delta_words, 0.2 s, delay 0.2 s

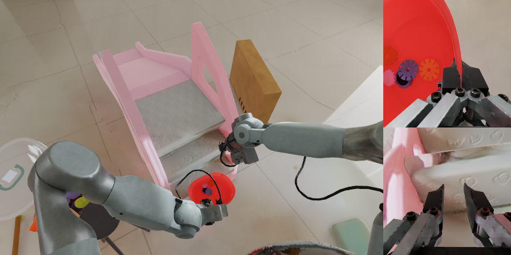R 139 816 476, -15 93 34, -93 -1 -37, 22. L 99 909 246, 39 86 34, 14 31 -94, 4. Camera 1222, 0 81 59, 100 0 0

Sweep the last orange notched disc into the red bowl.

R right 1 up 14 near 2 tipaway 0 open 7 L left 40 up 22 near 29 cw 4 close 4
